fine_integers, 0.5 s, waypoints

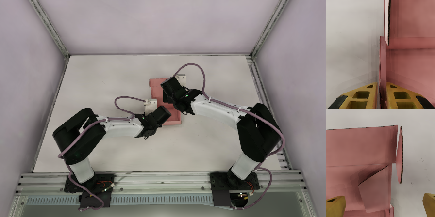R 377 -78 127, 71 -3 -70, -2 -100 2, 80. L 306 49 38, 69 1 -73, 1 -100 -1, 7. Camera -112 -3 852, 49 -1 -87, -1 -100 0
37735,-7770,12691,28765,-193,12030,8042,30618,4949,3806,-29056,-5,-11594,650

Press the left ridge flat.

36620,-8665,11610,28676,7,11223,8108,30626,4936,3819,-29057,-30,-11598,388
